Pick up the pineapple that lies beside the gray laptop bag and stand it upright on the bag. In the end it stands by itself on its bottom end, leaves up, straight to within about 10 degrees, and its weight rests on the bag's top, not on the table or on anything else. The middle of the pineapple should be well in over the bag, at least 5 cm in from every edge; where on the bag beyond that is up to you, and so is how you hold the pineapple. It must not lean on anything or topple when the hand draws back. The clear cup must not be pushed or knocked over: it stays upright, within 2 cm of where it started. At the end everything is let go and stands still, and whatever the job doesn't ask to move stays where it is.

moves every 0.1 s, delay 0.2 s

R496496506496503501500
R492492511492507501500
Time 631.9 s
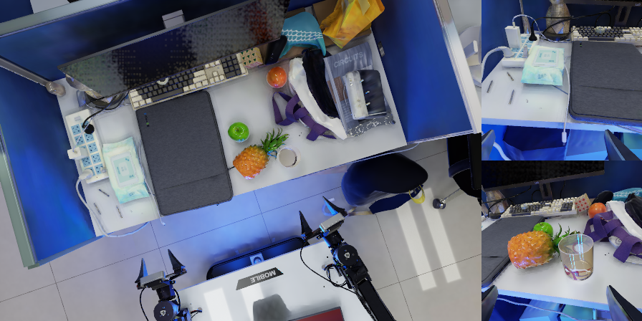C587 R559832230447515584585514551088 L429836187467523592594495535088

R488483518490511503500
R487480523489514504500
R486483525487515505492
R485486526487515505492
R484490525486515504489
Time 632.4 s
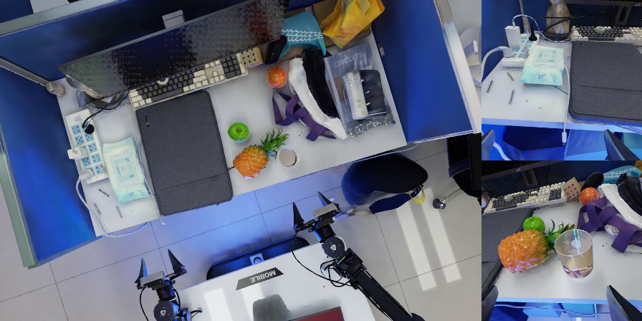C587 R554829237459531586591521536087 L429836187467523592594495535088

R484493525485514504493
R484495524485514504490
R484497524485514503492
R484500524484515502489
R485501523484515502493
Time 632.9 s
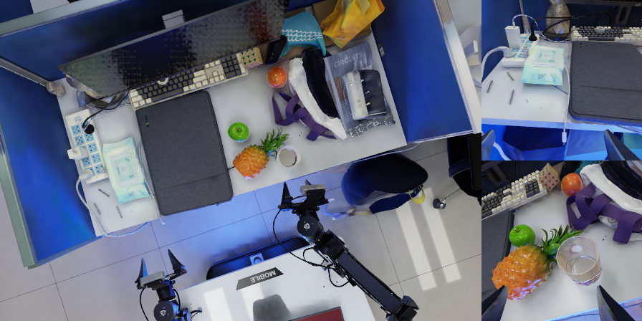C587 R544825250476550583595530509070 L429836187467523592594495535088

R486504522484515502491
R487505521484514502493
R487506520484514502492
R486507519484514502495
R487509517484514502495
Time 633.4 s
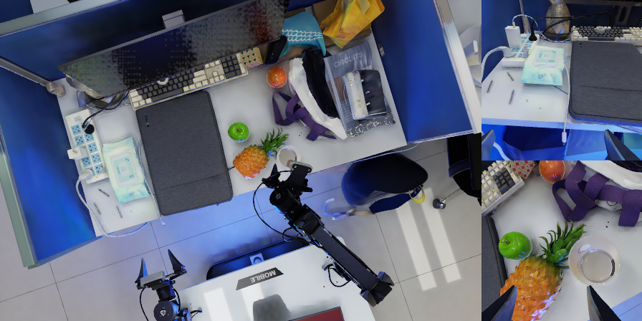C587 R534826262491570571593532480055 L429836187467523592594495535088

R489510516483514502500
R490511514483514502500
R492512511484513501500
R497509504489509500500
R499507502490507500500
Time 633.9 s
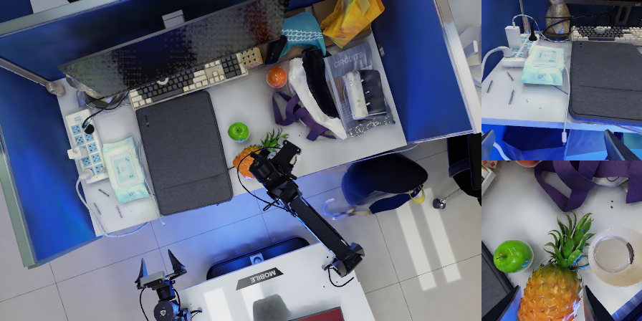C587 R526830273502585552585526453049 L429836187467523592594495535088

R498505503491507501500
R498507502491507501500
R500506501492506500500
R501502500495504499500
R501502499495504499500
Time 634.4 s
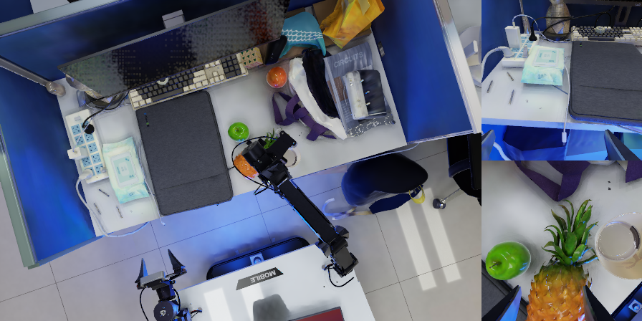C587 R523834276506592539578520441049 L429836187467523592594495535088

R501503500495504500500
R500505499493505500500
R500505499493505500500
R503502498495503499500
R504500497
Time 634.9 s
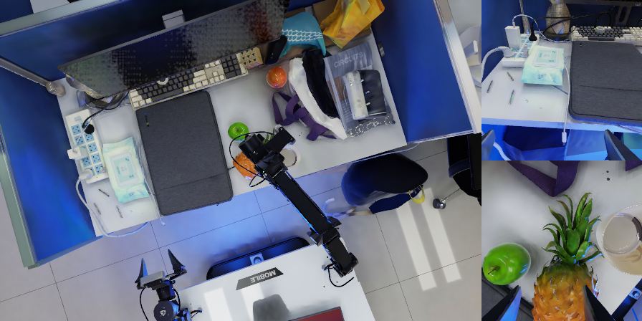C587 R521837278507595531574516434049 L429836187467523592594495535088

R503497497
R503498497
R503498497
R502498498
R502497498
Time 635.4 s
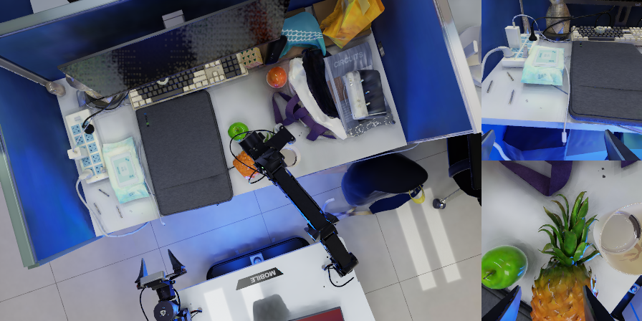C587 R522838278509596528572513432049 L429836187467523592594495535088

R501498499
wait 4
R502510501498500498500
R504521503495500495500
R505534504491500493500
R507539504490500492500
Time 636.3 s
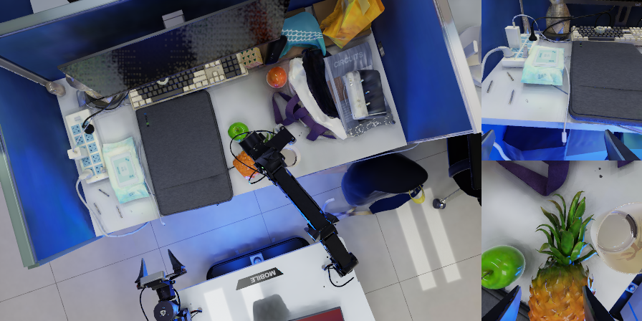C587 R522838278510596527572511432049 L429836187467523592594495535088

R506526502493499494500
R503520502496499496500
R501518504498499498500
R500516503
R499515504
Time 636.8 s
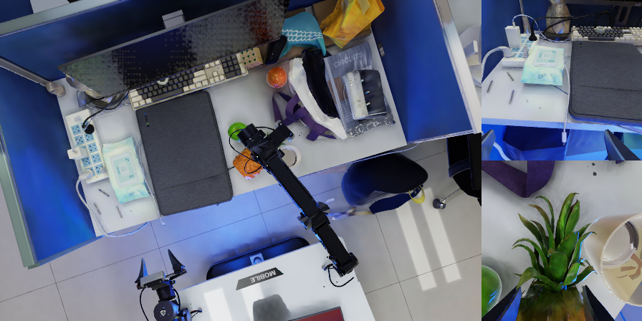C587 R525851280518597517572498431049 L429836187467523592594495535088

R499515506
R499514505
R500512504
R500511504
R499511504
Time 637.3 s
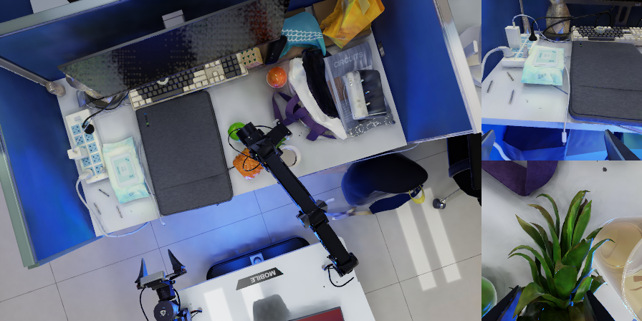C587 R524856281518597516573498431049 L429836187467523592594495535088

R499510503
R499509503
R499509504
R499509503
R500507502499500499460
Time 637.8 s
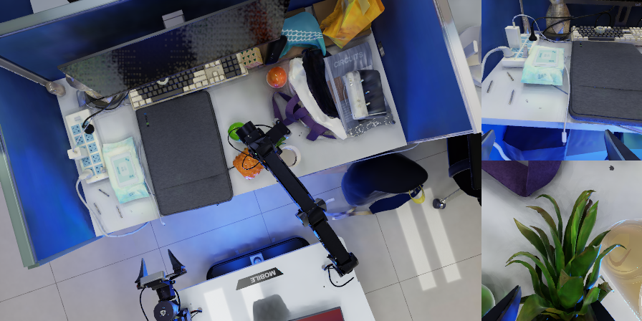C587 R524859282519597516573498431049 L429836187467523592594495535088

R500505501499499499460
R501504499499499499466
R501504499499499499474
R500503500499500499475
R500502500500500500475
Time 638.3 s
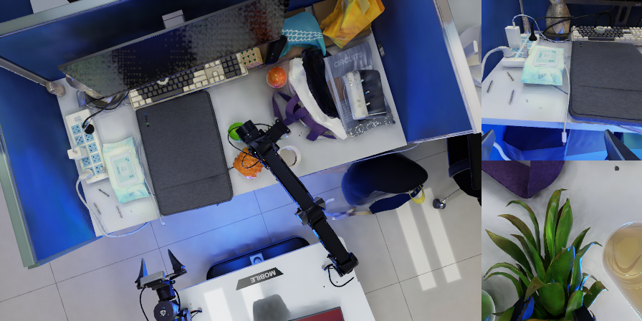C587 R524860283519597516573497431026 L429836187467523592594495535088

hold
hold
R499499501
hold
hold
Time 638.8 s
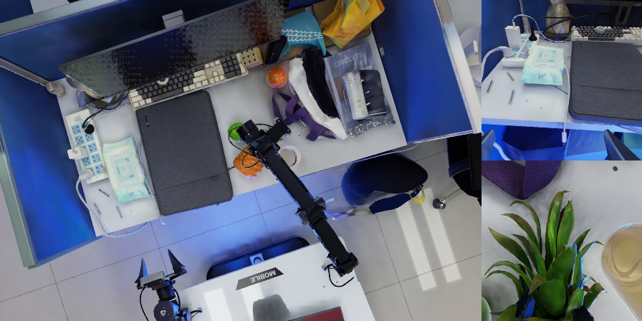C587 R524861283519597515572496431026 L429836187467523592594495535088

hold
R499491501501499500490
R498482501502498500490
R498470500506496499490
R498464498508493498490
R495458499512491499490
R494457501514491500490
R493462502515491500490
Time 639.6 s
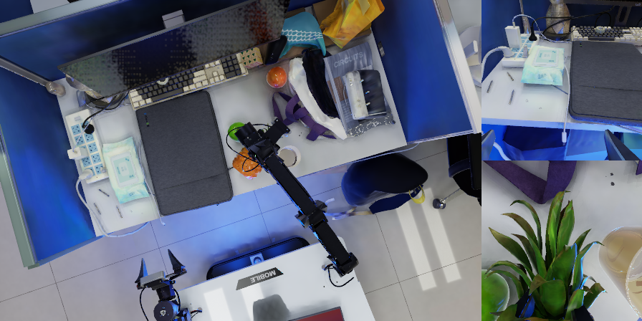C587 R523850283518595525577502436026 L429836187467523592594495535088

R493465502515491500490
R493468501515491500490
R493470501514492500490
R496481502509495500490
R498491503504498500490
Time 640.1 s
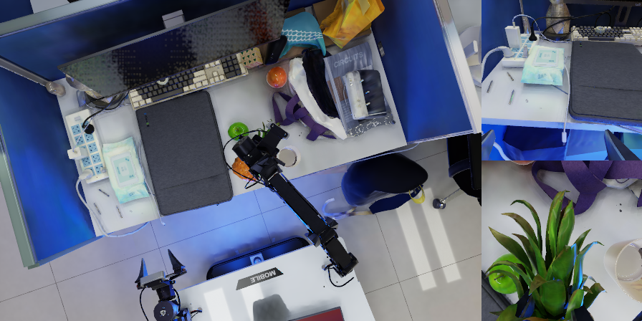C587 R520834282513587547585515450026 L429836187467523592594495535088

R501497503
R501498502
R502500502
R502500502
hold
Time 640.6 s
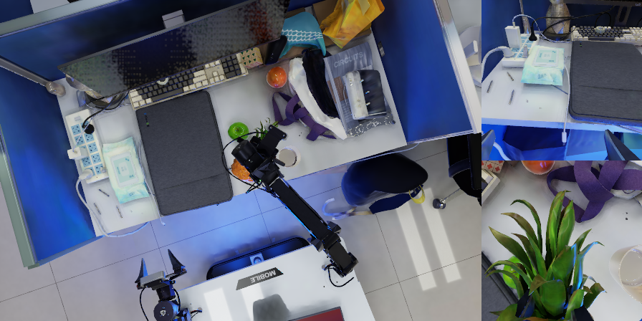C587 R518830282510585552587517454026 L429836187467523592594495535088

hold
R491495501505497500490
R481490502510494500490
R469484501515491501490
R463479501518489501490
R475484502512493501490
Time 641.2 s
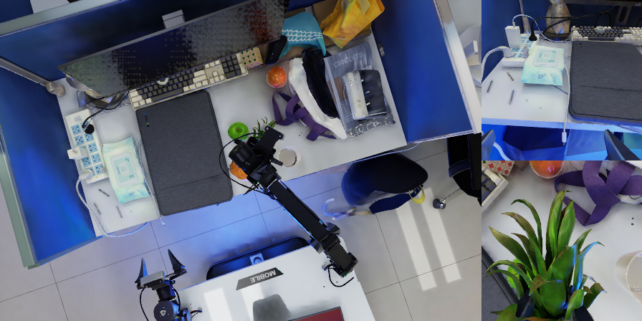C587 R515830283509581558589519459025 L429836187467523592594495535088

R476485503512493501490
R471485502515492501490
R476486502513493501490
R470485499513492502490
R468483500516491501490
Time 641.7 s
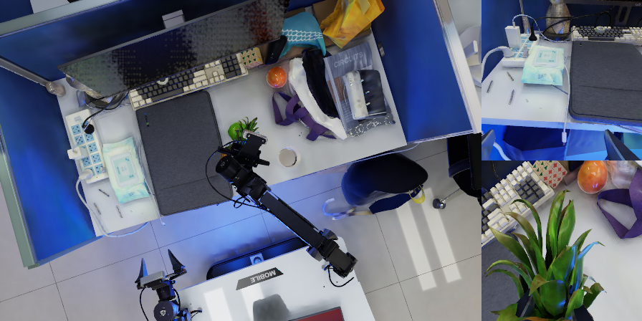C587 R501825283500567574594525477025 L429836187467523592594495535088

R476486501513494501490
R471486498513492502490
R467486499516491502490
R476488499512493502490
R473488497513492502490
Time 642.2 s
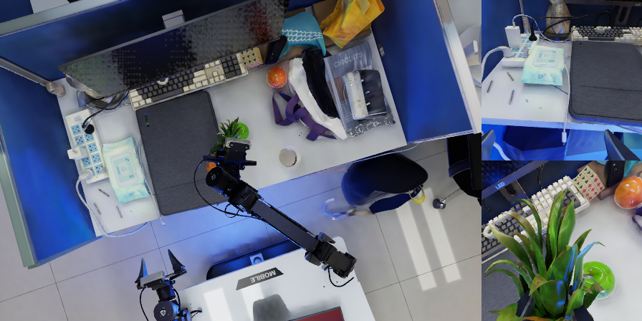C587 R489823282490552585596528494025 L429836187467523592594495535088

R468492497516491501490
R462491495519489501490
R460492492519488502490
R464492493519488502490
R466493493519488502490
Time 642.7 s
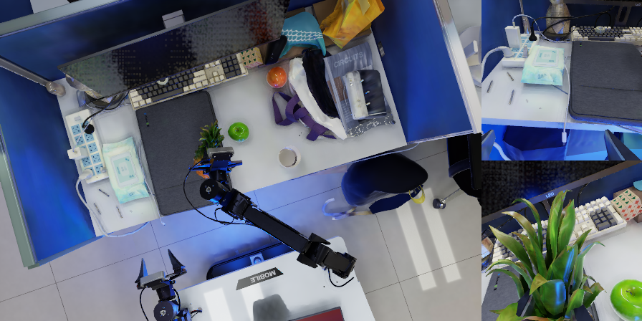C587 R475821279476532592595526515025 L429836187467523592594495535088

R468495490519487502490
R470496488520486502490
R474497487520486502490
R477497487520486502490
R481499485520486502490
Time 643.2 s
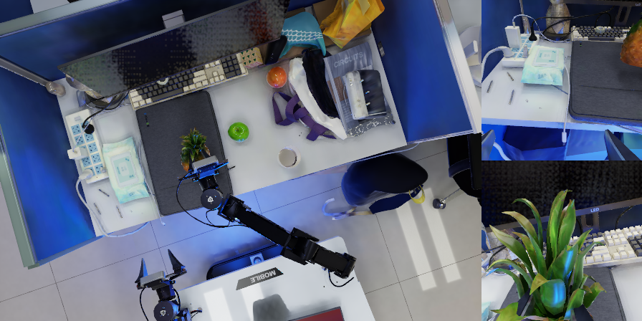C587 R462824276460506591590518539025 L429836187467523592594495535088

R485499484519486503490
R490496488514490503490
R495496492509493503490
R497498494507495503490
R497502495505495502490
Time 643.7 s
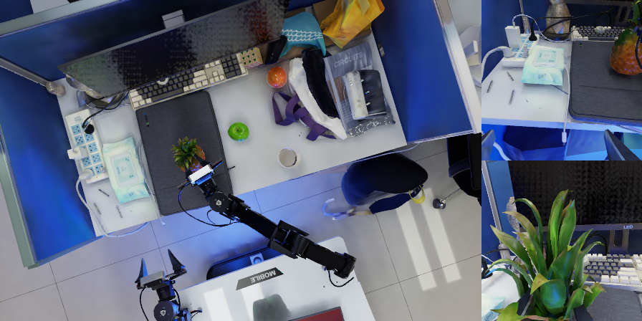C587 R456828271445486583583507556025 L429836187467523592594495535088

R497503495504495501490
R497498495504496502490
R498498496503497503490
R498501496502497502490
R497502496502497502490
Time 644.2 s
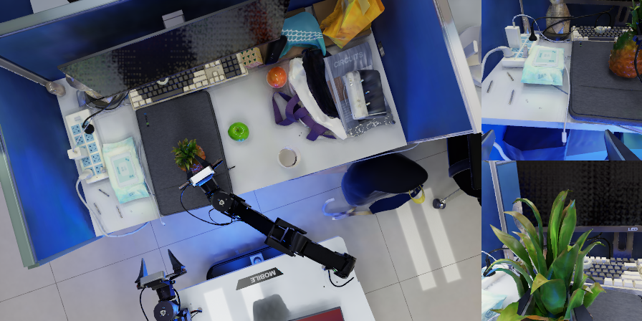C587 R456831271443482580581504559025 L429836187467523592594495535088

R497500497502497502490
R497499497501497501490
R497498497
R497498497
R497498497
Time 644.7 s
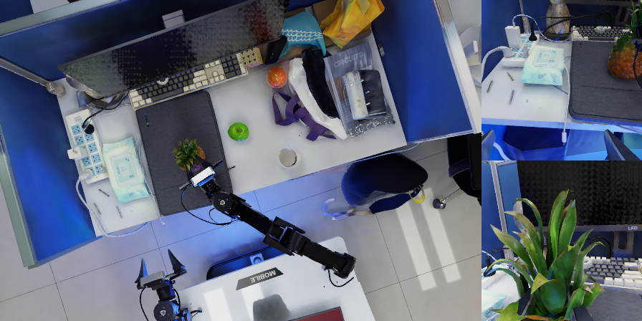C587 R456832270443481580581505559025 L429836187467523592594495535088

R497498497
R497498497
R498498498
R499498499
hold
hold
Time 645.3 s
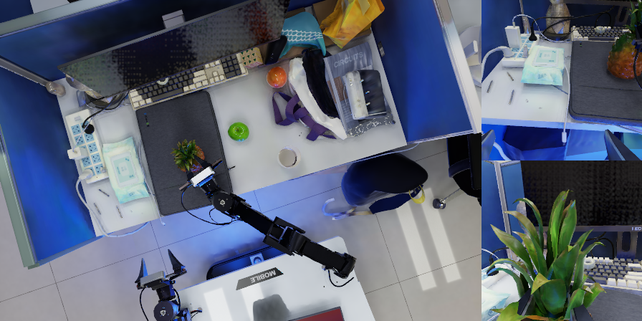C587 R455832270441481579580504560025 L429836187467523592594495535088

hold
R500499499501500501540
R500499499501500501540
R500500500500500500540
R500503500499501499536
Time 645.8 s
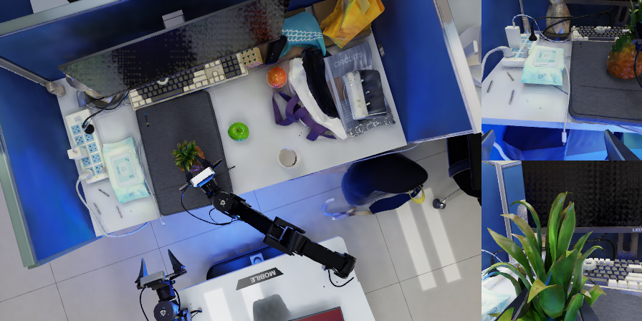C587 R455831270441479578579505561042 L429836187467523592594495535088

R500503501500501499522
R500502501500501499509
R500502501
R501502501
R501502501
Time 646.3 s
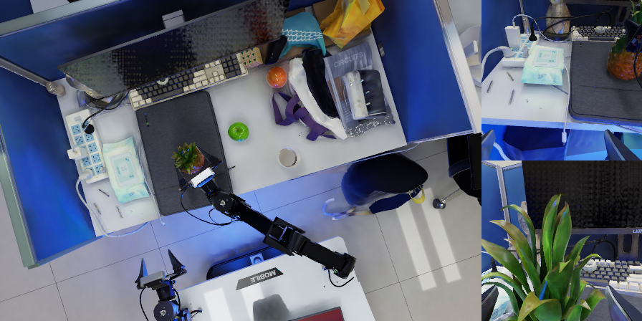C587 R455831270441479578579505561088 L429836187467523592594495535088

R507502490
R514502481
R519493472
R522483470502500504500
R523483470502500504500
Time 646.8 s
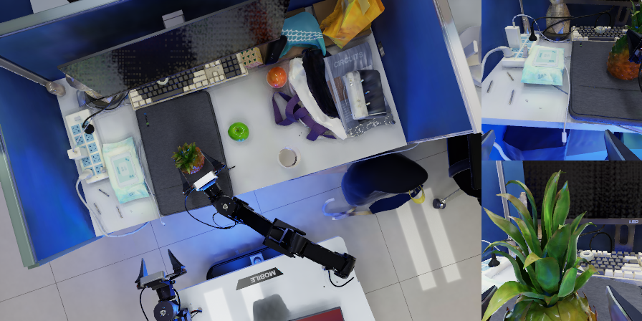C587 R459835265441483579580503560088 L429836187467523592594495535088

R521483473
R518481477
R515481482
R512484486
R508490492
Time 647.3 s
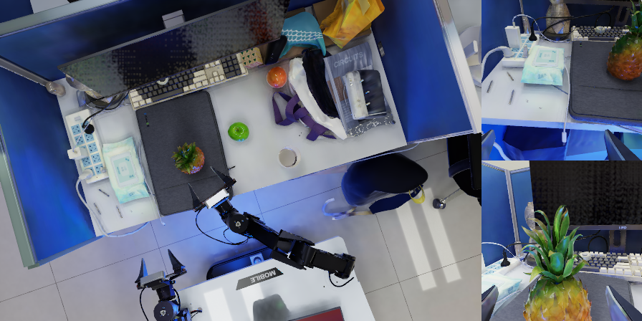C587 R468829252441480578579504561088 L429836187467523592594495535088

R508482491
R510474488
R506478491
R502492497
hold
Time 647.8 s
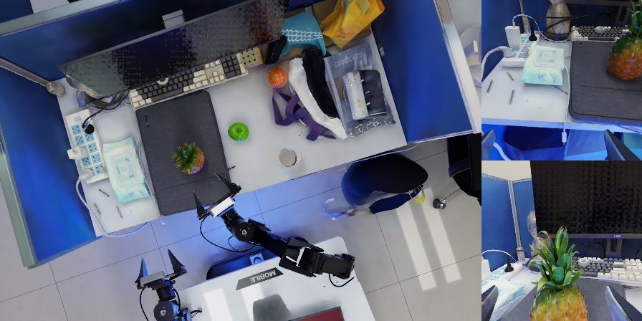C587 R472821247442478578579505561088 L429836187467523592594495535088

hold
hold
hold
hold
hold
hold
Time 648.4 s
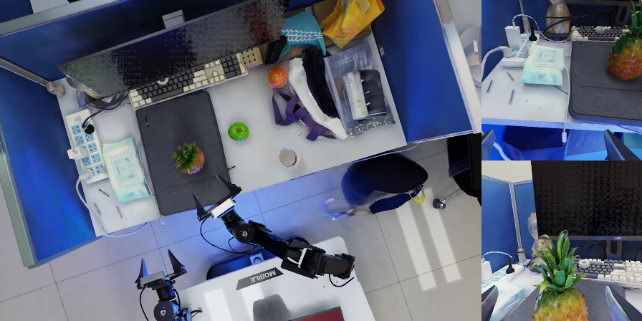C587 R472821246441479578579505561088 L429836187467523592594495535088

hold
hold
hold
hold
hold
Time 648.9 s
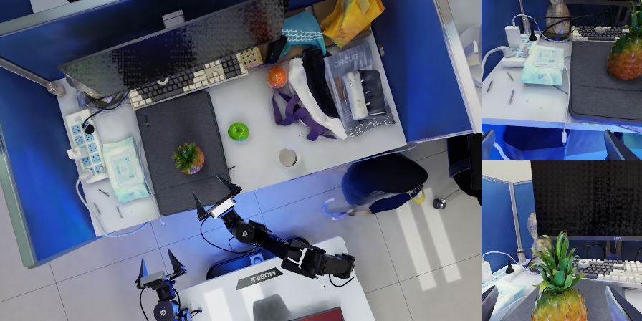C587 R472821247442479578579505561088 L429836187467523592594495535088

hold
hold
hold
hold
hold
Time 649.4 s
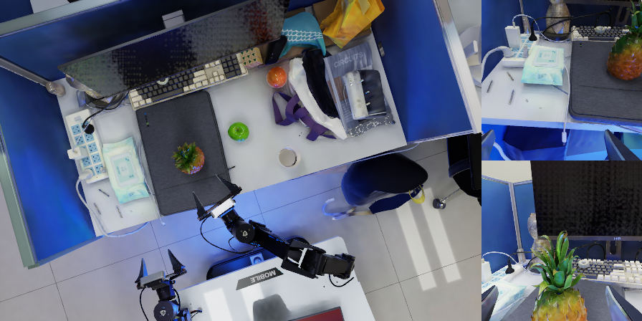C587 R472820247442479578579505561088 L429836187467523592594495535088

done
